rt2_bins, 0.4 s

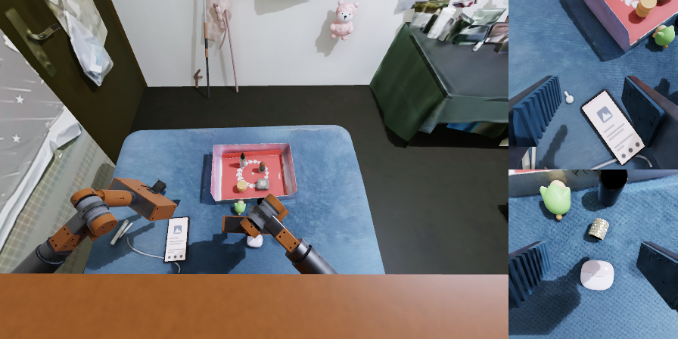R 347 -1 93, 38 -3 -93, -5 -100 1, 75. L 407 271 155, 43 -26 -86, -52 -85 0, 52. Base. Head 0 57. Camera 63 2 857, 54 -1 -84, 0 -100 1

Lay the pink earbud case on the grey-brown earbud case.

0 101 125 119 131 130 116 34 128 128 128 128 128 128 103 128 128 128 128 128
